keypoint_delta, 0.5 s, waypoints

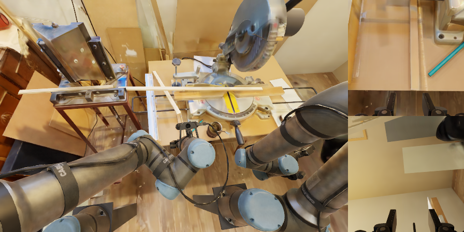R 724 713 209, 93 0 36, -4 99 10, 44. L 78 685 229, -6 90 43, 99 0 14, 36. Camera 775, 5 88 47, 100 -5 0

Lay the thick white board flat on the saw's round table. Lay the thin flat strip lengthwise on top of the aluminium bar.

R466532507473504553479496539 L512542510496500499504500501
